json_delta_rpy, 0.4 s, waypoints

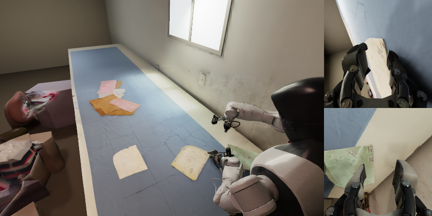R 572 -246 168, 17 -20 -96, 62 -74 26, 50. L 506 -63 22, 89 -1 -45, -45 0 -89, 32. Camera -166 680 1077, 76 -35 -55, -42 -91 0

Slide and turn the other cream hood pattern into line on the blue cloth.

{"right": {"position": {"x": -0.1, "y": 0.1, "z": -0.1}, "rotation": {"roll": -0.1, "pitch": 0.0, "yaw": 0.0}}, "left": {"position": {"x": 17.7, "y": 18.6, "z": -0.9}, "rotation": {"roll": 0.3, "pitch": 0.2, "yaw": 1.5}, "grip": 0.28}}
